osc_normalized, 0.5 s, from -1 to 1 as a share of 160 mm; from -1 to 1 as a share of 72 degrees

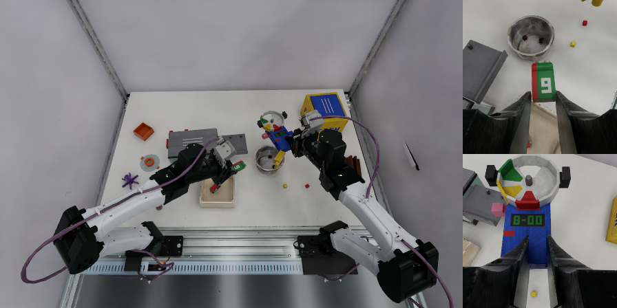R 313 -172 252, 87 42 -25, 43 -90 -2, 16. L 220 24 203, 45 -80 -39, -87 -50 1, 26. Camera -177 15 966, 51 2 -86, 0 -100 -2

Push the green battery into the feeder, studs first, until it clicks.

[-0.005, -0.002, 0.001, 0.000, 0.001, 0.000, 1.00, 0.214, -0.303, -0.038, 0.019, 0.018, 0.003, 1.00]
